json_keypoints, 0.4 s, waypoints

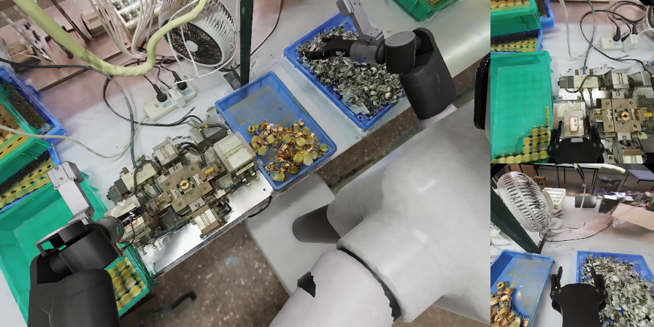R 466 -229 129, 80 10 -59, 14 -99 2, 70. L 321 494 109, 31 1 -95, 2 -100 0, 58. Camera 110 279 736, 26 -17 -95, -55 -83 0
{"right": {"points": [370.5, -241.1, 200.1, 459.9, -183.9, 128.2, 472.9, -273.3, 129.9]}, "left": {"points": [283.1, 493.7, 223.1, 321.5, 455.4, 109.1, 319.7, 533.6, 109.1]}}

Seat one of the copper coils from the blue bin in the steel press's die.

{"left": {"points": [284.1, 495.1, 221.9, 322.4, 455.9, 108.2, 321.0, 534.7, 107.8]}}
